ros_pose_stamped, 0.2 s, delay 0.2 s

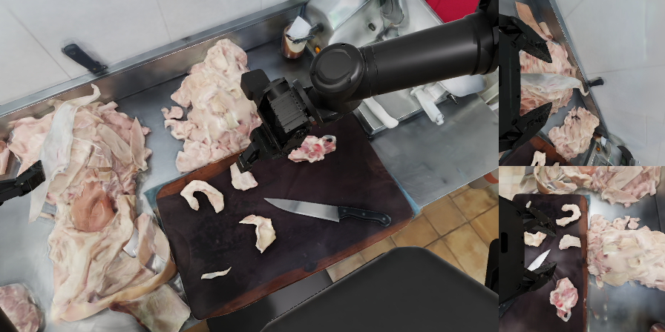R 393 -87 136, 6 14 -99, 1 -99 -14, 68. L 601 378 216, 68 -42 -60, -54 -84 -2, 95. Camera 173 46 807, 32 -15 -94, -42 -91 0
right_pose: {position: {x: 0.3933, y: -0.0875, z: 0.1363}, orientation: {x: -0.997, y: -0.003, z: -0.031, w: 0.069}}
right_gripper: {position: 0.0680}
left_pose: {position: {x: 0.6014, y: 0.3780, z: 0.2160}, orientation: {x: 0.856, y: -0.253, z: 0.434, w: 0.118}}
left_gripper: {position: 0.0946}

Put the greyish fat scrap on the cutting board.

right_pose: {position: {x: 0.3885, y: -0.0988, z: 0.1540}, orientation: {x: -0.997, y: -0.002, z: -0.034, w: 0.071}}
right_gripper: {position: 0.0679}
left_pose: {position: {x: 0.6014, y: 0.3781, z: 0.2162}, orientation: {x: 0.857, y: -0.253, z: 0.434, w: 0.118}}
